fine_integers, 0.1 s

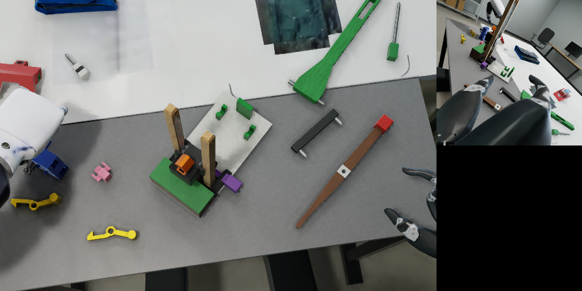R 320 -249 177, 52 84 -16, 77 -38 51, 56, tips 20 84 175, 23 156 191, 2 93 123, -16 98 125, -34 101 121. L 484 260 125, 19 3 -98, 73 -67 12, 38, tips 12 88 170, 14 146 182, 20 94 118, 37 92 111, 53 94 119. Camera 182 26 1018, 27 -3 -96, -11 -99 0
32009,-24889,17668,-15604,-15332,-18094,5555,2045,8354,17536,2278,15608,19053,174,9286,12293,-1623,9835,12468,-3424,10080,12094,48386,25978,12547,28165,12508,2874,3820,1189,8814,16997,1378,14555,18193,1998,9376,11779,3697,9204,11057,5312,9385,11857

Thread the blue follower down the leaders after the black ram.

31998,-24890,17649,-15607,-15315,-18092,5789,2029,8426,17518,2276,15581,19056,174,9286,12292,-1621,9838,12452,-3424,10080,12094,46838,26916,10724,28057,13528,1123,4408,1187,8832,16993,1378,14530,18190,1998,9376,11779,3697,9204,11056,5312,9385,11856
